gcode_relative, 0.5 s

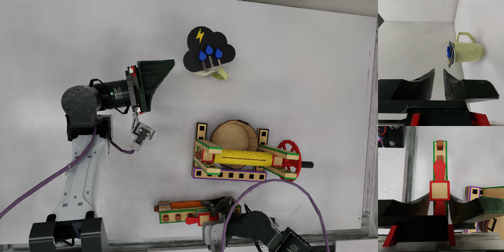R 175 47 55, -7 80 -60, 100 6 -4, 48. L 543 168 166, 21 -98 0, 1 0 -100, 21. Camera 449 208 702, -5 -17 -98, 4 -99 16

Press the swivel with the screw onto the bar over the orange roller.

T1 G91 G1 X0.5 Y0.1 Z-1.1 A0.1 B-0.1 C0.0 S48.2
T2 G91 G1 X0.0 Y0.0 Z0.0 A0.0 B0.0 C0.0 S22.0
